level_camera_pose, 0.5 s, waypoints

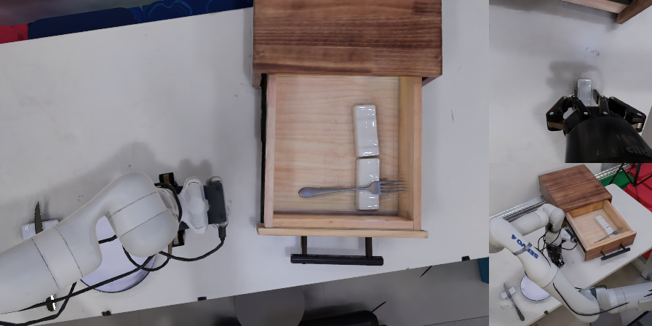R -136 981 -26, 0 100 -1, 16 -1 -99, 45. Camera 1003, 0 100 7, 100 0 0
R466745244500600499516499401045

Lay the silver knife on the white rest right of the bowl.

R446734236500600500563500422046
